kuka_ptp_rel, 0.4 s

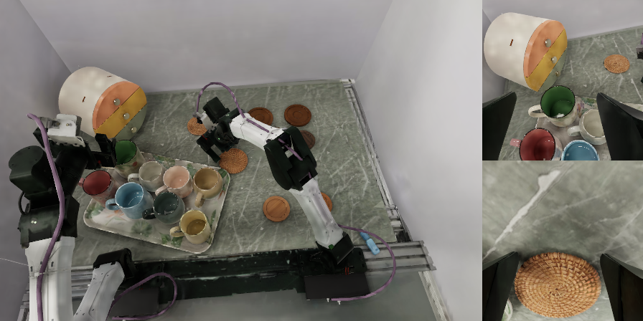R joints 36 138 112 -40 -4 -10, 427 8 17, 29 30 -91, 71 -70 0, 92. L joints 8 41 53 -21 13 11, 282 315 342, 99 -8 -14, -10 -98 -14, 92. Camera -140 -40 909, 50 -2 -87, -7 -100 -2

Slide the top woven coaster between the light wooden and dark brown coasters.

R: PTP_REL {A1 -2.78, A2 -7.33, A3 -10.49, A4 3.95, A5 -1.69, A6 -4.21}
R: GRIP(92.4)
